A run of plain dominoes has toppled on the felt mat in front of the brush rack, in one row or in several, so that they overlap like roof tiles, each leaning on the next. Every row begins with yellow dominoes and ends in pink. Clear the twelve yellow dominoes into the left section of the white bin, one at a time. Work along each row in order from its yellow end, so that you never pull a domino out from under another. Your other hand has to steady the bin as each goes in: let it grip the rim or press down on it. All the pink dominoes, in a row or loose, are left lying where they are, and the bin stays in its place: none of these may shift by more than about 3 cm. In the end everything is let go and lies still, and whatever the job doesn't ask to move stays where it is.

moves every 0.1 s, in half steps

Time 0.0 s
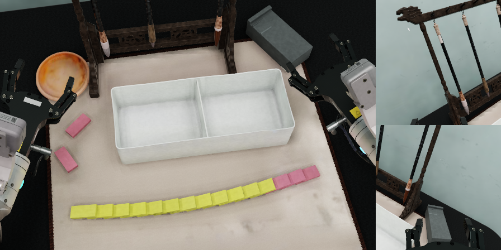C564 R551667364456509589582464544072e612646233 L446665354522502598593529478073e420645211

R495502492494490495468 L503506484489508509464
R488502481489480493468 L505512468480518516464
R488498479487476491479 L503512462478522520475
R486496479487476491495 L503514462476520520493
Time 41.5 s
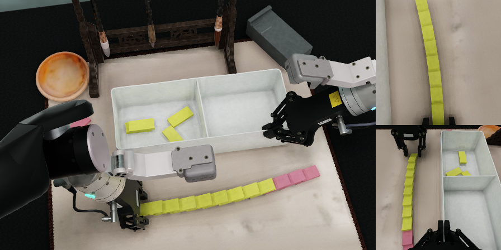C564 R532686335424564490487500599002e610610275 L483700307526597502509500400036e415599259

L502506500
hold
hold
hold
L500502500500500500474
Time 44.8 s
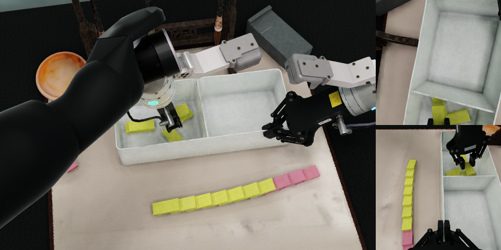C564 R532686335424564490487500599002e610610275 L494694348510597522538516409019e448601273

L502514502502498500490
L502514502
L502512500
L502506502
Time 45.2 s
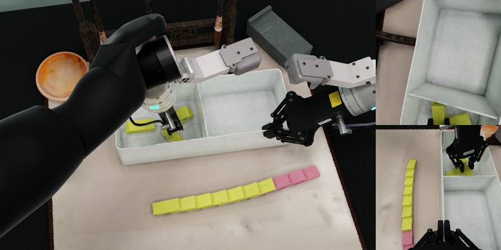C564 R532686335424564490487500599002e610610275 L494696348510597522538517409019e449603273

hold
hold
hold
hold
L502498500500500500514
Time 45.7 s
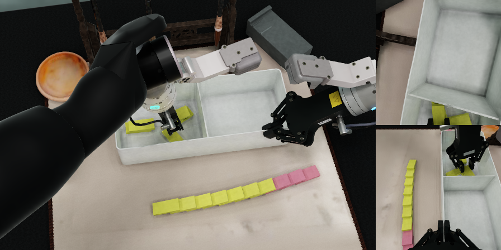C564 R532686335424564490487500599002e610610275 L494697348510597522538517409020e449602273

L502498500500500500510
L500476500500500500507
L500454500
L497424490498504498500
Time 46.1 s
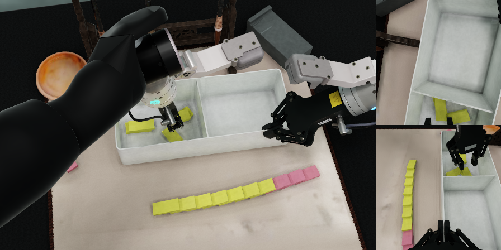C564 R532686335424564490487500599002e610610275 L494691347510597522538516409028e446599273

L494406475494510495500
L488426459495512493500
L483456446497512494500
L482474436494510495500
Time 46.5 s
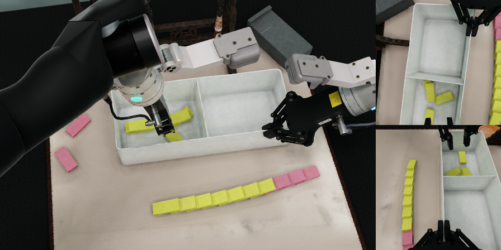C564 R532686335424564490487500599002e610610275 L492679338515597517530512405028e434591271

L484486434494510495500
L484498430495512493500
L482506428494510495500
L482510428494510495500
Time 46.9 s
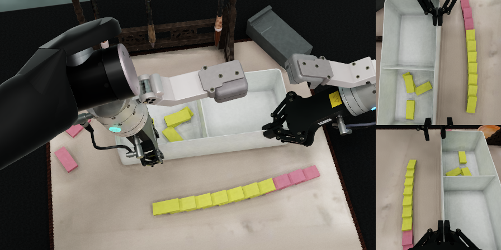C564 R532686335424564490487500599002e610610275 L489678326519597513524508403028e423590266

L482514430494510495500
L484516436494510495500
L488512455494508497500
L493518469496506498500
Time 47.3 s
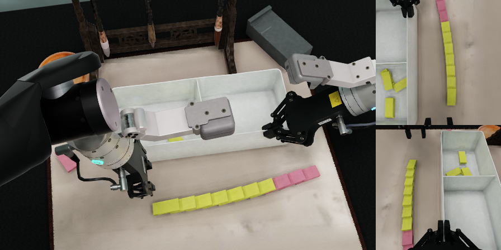C564 R532686335424564490487500599002e610610275 L486681314523597508517504402028e415591261

L496524478496504498500
L496526478496504498500
L498522482
L497518486498504500500
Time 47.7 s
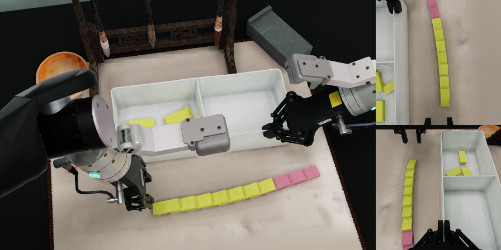C564 R532686335424564490487500599002e610610275 L486685310525597505514502401028e414592260

L499514488e500496500
L497512490498502498500
L497510490
L497512490498502500500
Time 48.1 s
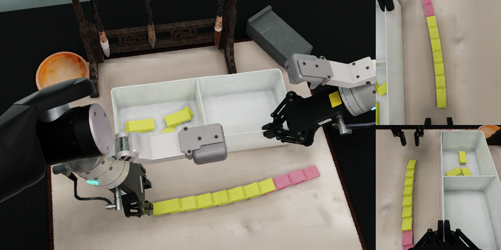C564 R532686335424564490487500599002e610610275 L486687309526597505513501401028e414592260

L499512490
L499506494
hold
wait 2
L508520501500502500508
